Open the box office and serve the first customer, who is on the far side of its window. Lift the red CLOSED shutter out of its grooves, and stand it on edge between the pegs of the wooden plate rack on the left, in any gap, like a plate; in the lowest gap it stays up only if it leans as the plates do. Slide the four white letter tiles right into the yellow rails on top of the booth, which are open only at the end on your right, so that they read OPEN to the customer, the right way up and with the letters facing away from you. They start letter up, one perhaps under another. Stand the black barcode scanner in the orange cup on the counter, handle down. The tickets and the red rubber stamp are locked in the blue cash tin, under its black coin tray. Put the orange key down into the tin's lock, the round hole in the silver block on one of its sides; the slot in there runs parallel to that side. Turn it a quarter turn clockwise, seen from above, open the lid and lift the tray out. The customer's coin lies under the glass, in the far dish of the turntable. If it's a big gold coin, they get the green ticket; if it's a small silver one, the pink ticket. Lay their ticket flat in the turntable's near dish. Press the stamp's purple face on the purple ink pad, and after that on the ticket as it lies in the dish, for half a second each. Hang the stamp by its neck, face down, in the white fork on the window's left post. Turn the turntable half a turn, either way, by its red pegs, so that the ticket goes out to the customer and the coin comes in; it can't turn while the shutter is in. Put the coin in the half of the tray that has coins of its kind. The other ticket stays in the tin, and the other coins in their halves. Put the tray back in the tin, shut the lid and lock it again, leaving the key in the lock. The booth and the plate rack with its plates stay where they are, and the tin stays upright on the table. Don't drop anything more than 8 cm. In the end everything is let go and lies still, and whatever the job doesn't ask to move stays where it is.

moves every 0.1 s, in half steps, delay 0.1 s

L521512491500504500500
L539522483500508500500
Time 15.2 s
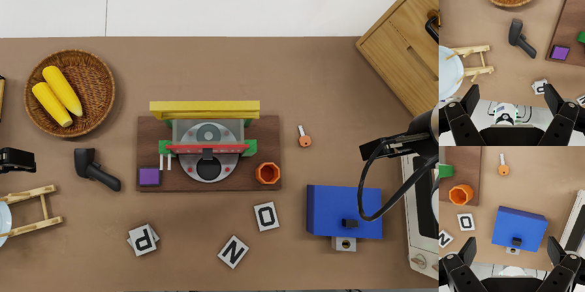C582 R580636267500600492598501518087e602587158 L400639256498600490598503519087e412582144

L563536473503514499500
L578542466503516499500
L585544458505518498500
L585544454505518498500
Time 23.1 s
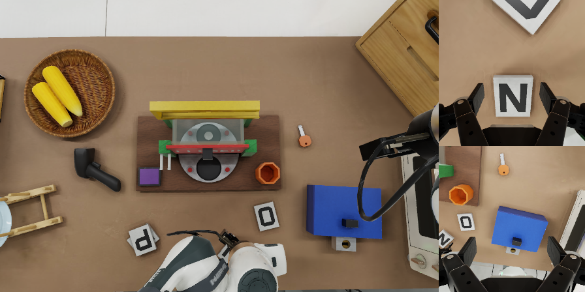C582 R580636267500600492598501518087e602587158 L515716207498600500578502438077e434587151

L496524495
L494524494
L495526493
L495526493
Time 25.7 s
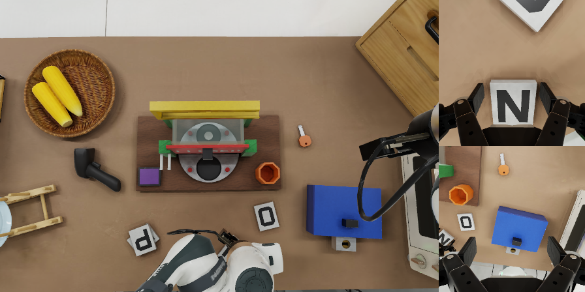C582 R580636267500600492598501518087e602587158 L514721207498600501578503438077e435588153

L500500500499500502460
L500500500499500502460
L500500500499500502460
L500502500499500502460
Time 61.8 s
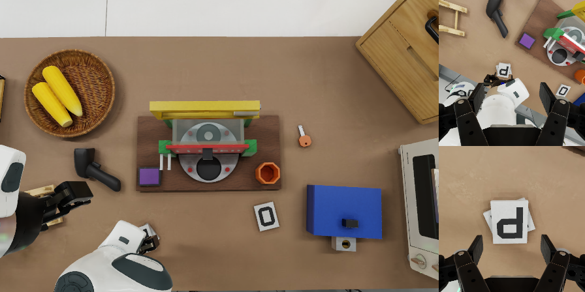C582 R445702209500600499594501534074e557610170 L438620240499600500584501554076e417581127

R484564505
R480556507
R480542507
R480534507
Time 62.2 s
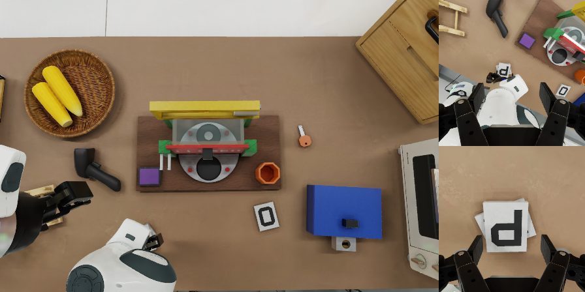C582 R446710209500600499594500535074e556611171 L438620240499600500584501554076e417581127

R480530507
R480530507
R478530506
R478532506
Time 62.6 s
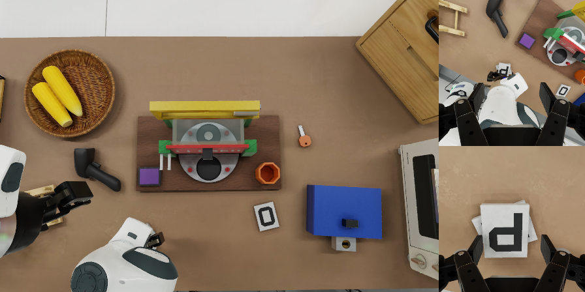C582 R446713209500600499594500535074e555612172 L438620240499600500584501554076e417581127

R478532506
R479526504
R479520504
R479516504
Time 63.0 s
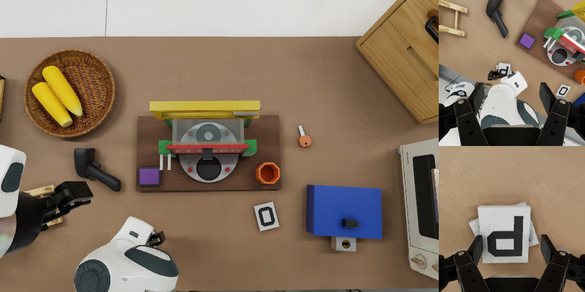C582 R446715209500600499593500535074e555613172 L438620240499600500584501554076e417581127

R479514504
R479514504
R482512504
R486510501
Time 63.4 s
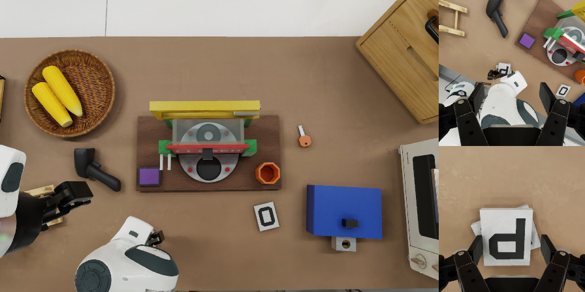C582 R445716209499600499593502536074e555613173 L438620240499600500584501554076e417581127

R490506501
R492498502
R494494503
R496494503
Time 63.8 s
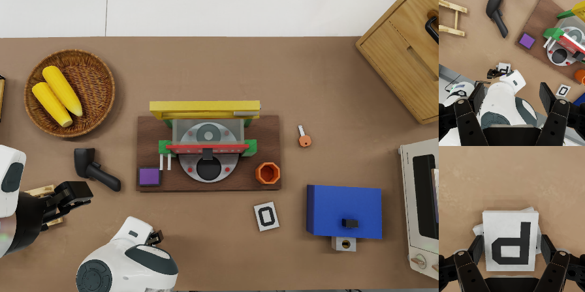C582 R444718209498600500593502536074e554614173 L438620240499600500584501554076e417581127

hold
hold
hold
R503502499
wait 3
R503498499
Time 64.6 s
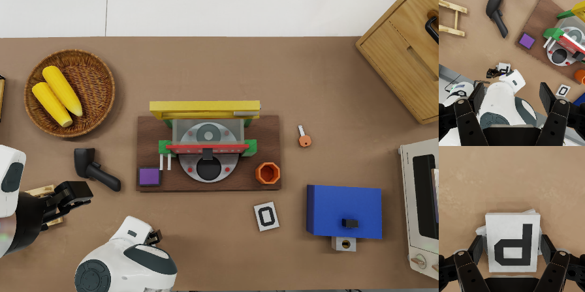C582 R443717210498600500594502535074e554615173 L438620240499600500584501554076e417581127

hold
hold
hold
hold
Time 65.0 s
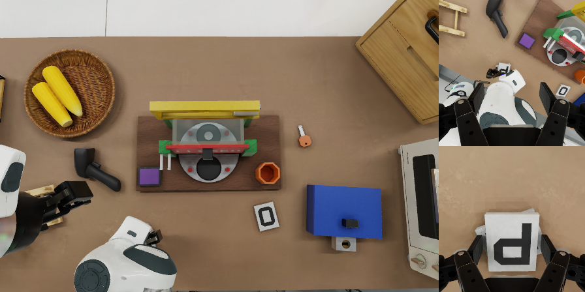C582 R443717210498600500594502535074e554615173 L438620240499600500584501554076e417581127

R501500498500500500460
R501500498500500500460
R501500498500500500460
R503502499500500500460
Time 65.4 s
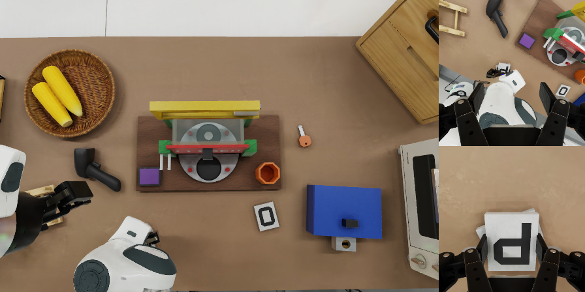C582 R443717210498600500594502535060e554615173 L438620240499600500584501554076e417581127

R503502499500500500460
R502500501500500500460
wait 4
R502476501
R502454501
R517424507500504500490
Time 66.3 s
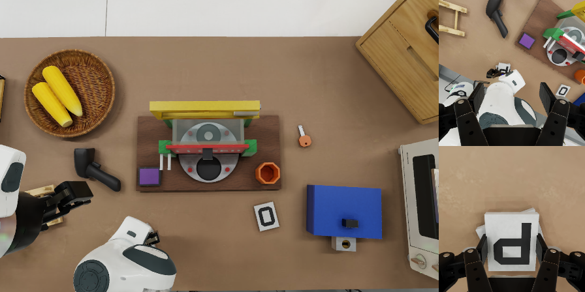C582 R443716210498600500594502535060e554614173 L438620240499600500584501554076e417581127

R531398510500506500490
R558420516497514501490
R578450520496520503490
R596486521495524502490
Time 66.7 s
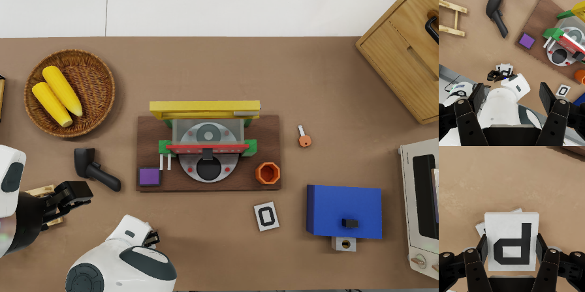C582 R448706214499600502595501531060e558610171 L438620240499600500584501554076e417581127

R603510521495524502490
R600518521495526504490
R598518520497526505490
R573508509499520506490
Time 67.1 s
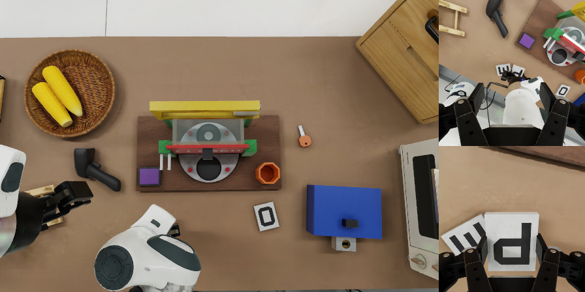C582 R462709220501600500598499519060e565604171 L438620240499600500584501554076e417581127

R567508507499518506490
R560510503499516506490
R557512504499516506490
R540520502499512506490
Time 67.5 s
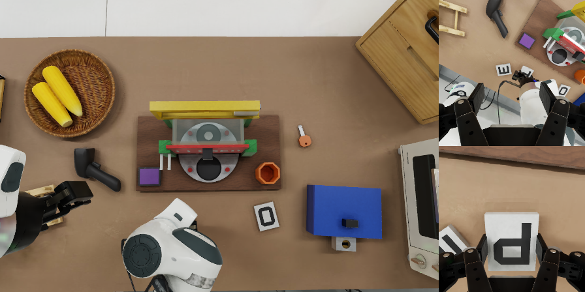C582 R471712223501600500599499511060e569601170 L438620240499600500584501554076e417581127

R525522496499508506490
R511524492499506506490
R503514490499504506490
R498512492499502506490
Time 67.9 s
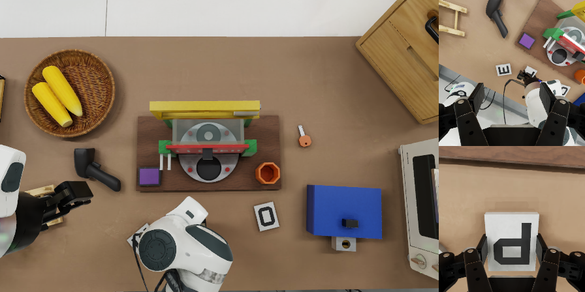C582 R475716223501600500600499508060e570600170 L438620240499600500584501554076e417581127

R496512495501502507490
R493514496501502507490
R493516496499502506490
R493518496
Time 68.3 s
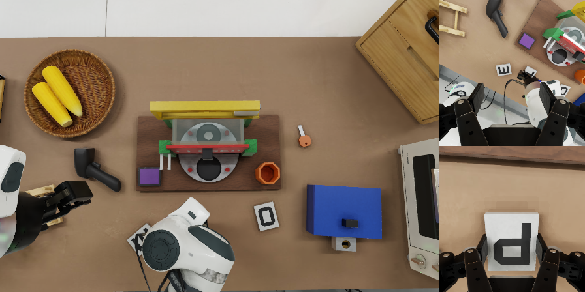C582 R475718222500600500600500508060e570601170 L438620240499600500584501554076e417581127

R492518498
R489512499
R489508499
R489502499
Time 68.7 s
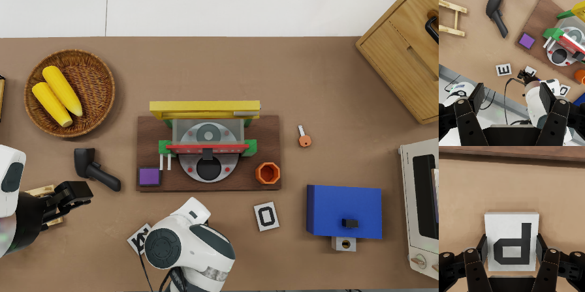C582 R475720222500600499600500508060e570601171 L438620240499600500584501554076e417581127

R489500499
R489500499
R489500499
R492500498
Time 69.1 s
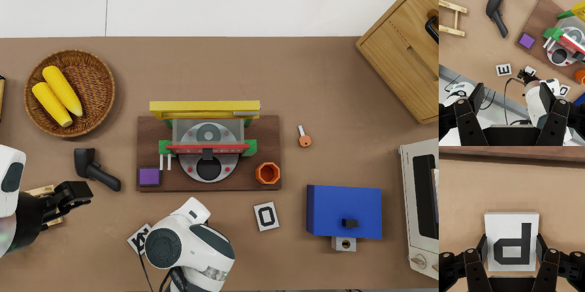C582 R475720222500600499600500507060e570601171 L438620240499600500584501554076e417581127

R495500497
hold
hold
hold
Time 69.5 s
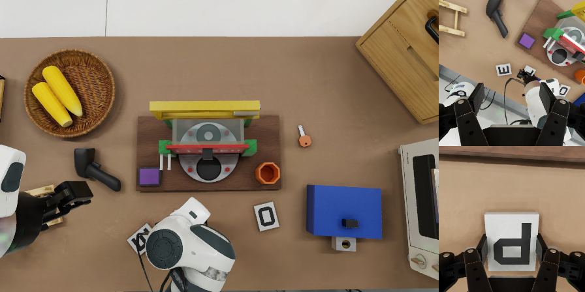C582 R474720223498600500600502507060e570601171 L438620240499600500584501554076e417581127

hold
hold
hold
R501498498500500500517
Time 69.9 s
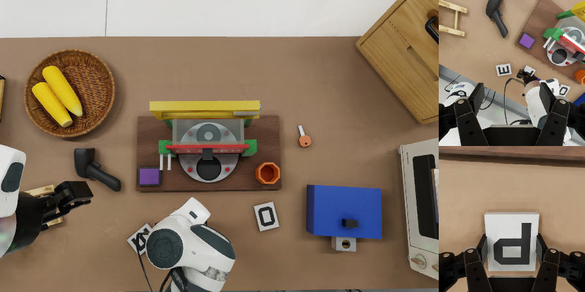C582 R474720222498600499600502507060e570601171 L438620240499600500584501554076e417581127

R500498500500500500517
R500498500500500500517
R500498500500500500513
hold
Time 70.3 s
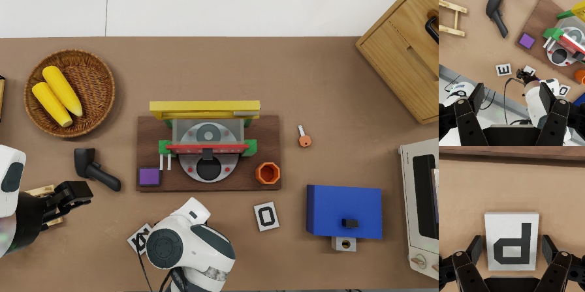C582 R474720222498600499600502507077e570601171 L438620240499600500584501554076e417581127

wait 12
R503478499 L503520495500512500500
R503456499 L505542487500522500500
R507428499 L507564479500532500500
R514408499 L509578471500538500500
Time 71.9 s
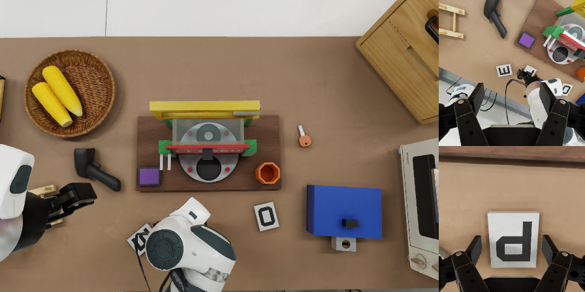C582 R473716223497600500600503506077e571600170 L439624239499600500588501547076e416581126

R517414498 L507570472500534500500
R534418496 L506570469500534500500
R552426497499494497500 L506570469500536500500
R558436498497494496500 L505566471500534500500
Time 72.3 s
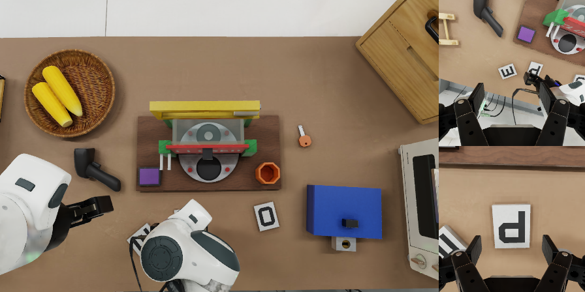C582 R476703223496600500600504505077e575595165 L440635236499600499595501530076e416581121

R575442496498494495500 L507566472500534500500
R585446495498494495500 L507566472500534500500
R592448491500494496500 L508566473500534500500
R596448492499494497500 L508566473502536501500
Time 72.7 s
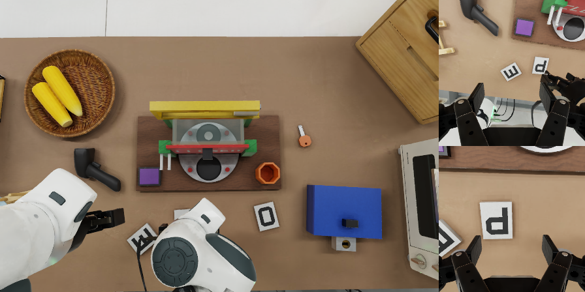C582 R483695224497600500600503505077e580591160 L441644233499600499599501516076e415582118

R601446492499494497500 L508566473503536499500
R601446492 L507566472503536499500
R601444492 L507566472500536500500
R601444492 L508566470500536500500
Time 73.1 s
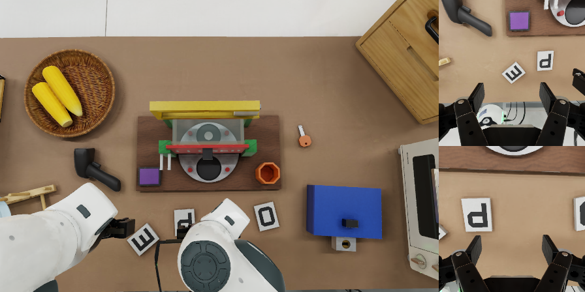C582 R497687224498600500600502505077e588587150 L443656229498600500600502496076e414582114

R598446493 L508566473500536500500
R600444494 L508566473500536500500
R598444493 L508566473500536500500
R597444494 L507564474500536500500
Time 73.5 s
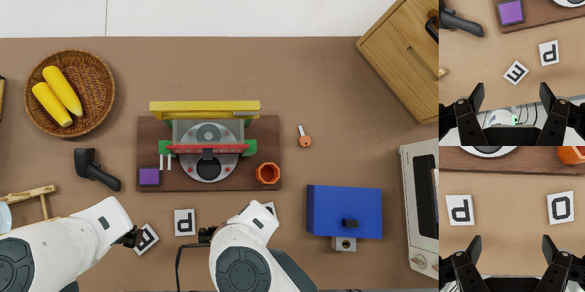C582 R508679224498600500600502505077e593584142 L444665226498600499598502481076e413582113

R595444493 L509564475500536500500
R594444495499496497500 L509564475502538501500
R592446494 L509562475502538501500
R592446494 L507562474502538501500
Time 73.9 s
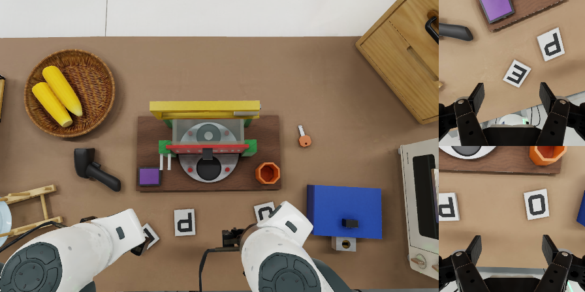C582 R523670224500600500600500505077e598583132 L446677223498600499592502461076e412583112

R590446495 L507562474500538500500
R590446495 L506562476500536500500
R590444495 L506564476500536500500
R590444495 L508564477501536503500
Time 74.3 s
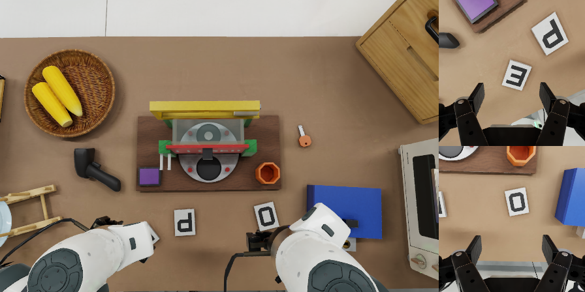C582 R535662224500600500600500505077e602584125 L447687219498600500584501446076e411583112

R589446497 L508564477501538503500
R589446497 L509564480499538502500
R584448496 L507562483499536502500
R577454497498494499500 L507556488499530502500
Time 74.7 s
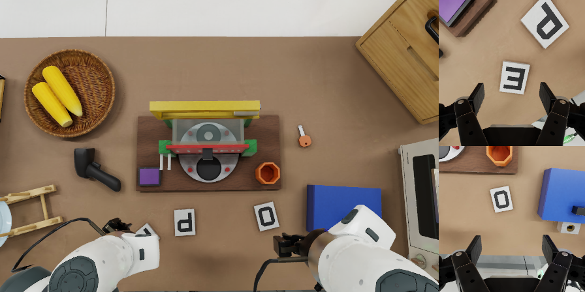C582 R546655224500600500600500505077e605584119 L448695216498600501575502434076e410582112

R564460499498494499500 L505546491499526502500
R555466501499494497500 L504528497498518503500
R548472504499494497500 L503514502498512503500
R543474505499494497500 L502504505499506502500
